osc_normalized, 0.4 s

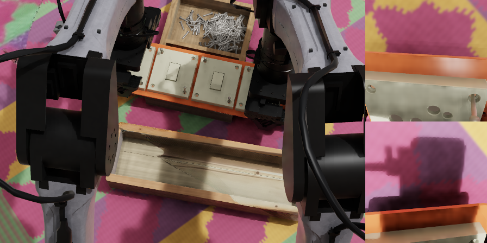R 354 -127 26, -16 1 -99, -96 22 16, 93. L 406 91 36, -13 2 -99, 96 -23 -13, 93. Camera -6 0 922, 34 1 -94, 0 -100 -1

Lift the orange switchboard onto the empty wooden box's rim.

[-0.046, 0.012, 0.018, -0.013, -0.066, -0.003, -0.99, -0.044, 0.015, 0.010, -0.005, -0.035, -0.008, -1.00]
